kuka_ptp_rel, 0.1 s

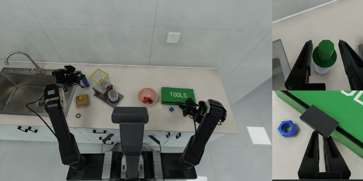R joints -24 114 -23 -51 48 -38, 349 -355 39, 68 49 -55, 57 -82 -3, 3. L joints 17 124 -81 -22 -42 18, 555 389 150, 80 -42 -42, -46 -89 0, 40. Camera -95 -14 981, 52 -1 -85, 0 -100 1

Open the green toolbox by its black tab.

R: PTP_REL {A1 0.37, A2 -2.98, A3 -2.88, A4 5.77, A5 -0.42, A6 0.34}
R: GRIP(1.3)
L: GRIP(41.3)
